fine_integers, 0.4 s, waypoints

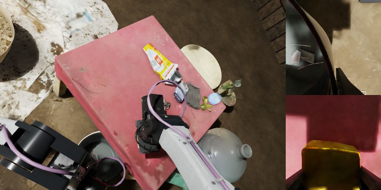R 257 -193 51, 19 -23 -95, -77 -64 0, 60. L 54 -138 -191, 15 -31 -94, -99 -9 -13, 5. Camera 1 3 698, 52 -13 -85, 47 -78 41
25693,-19276,5134,27009,-12589,4166,5962,5405,-13772,-19079,21734,-20330,4851,534

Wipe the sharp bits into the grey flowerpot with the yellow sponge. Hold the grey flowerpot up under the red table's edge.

25481,-19496,3011,26945,-12547,4174,4944,4092,-12980,-23466,21810,-20341,4778,0
